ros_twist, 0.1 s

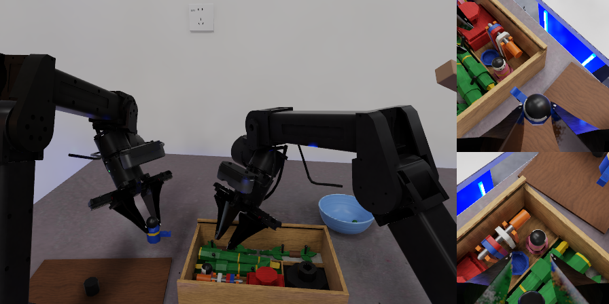R 285 61 101, -43 42 -80, 69 73 1, 34. L 272 203 130, -37 -52 -77, -82 58 0, 23. Camera -195 -17 478, 92 14 -38, 15 -99 0

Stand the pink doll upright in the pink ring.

right_twist: {linear: {x: 0.033, y: -0.247, z: 0.100}, angular: {x: 0.08, y: 0.00, z: -1.08}}
right_gripper: {position: 0.040}
left_twist: {linear: {x: 0.026, y: -0.224, z: -0.031}, angular: {x: 0.01, y: 0.00, z: -0.51}}
left_gripper: {position: 0.012}
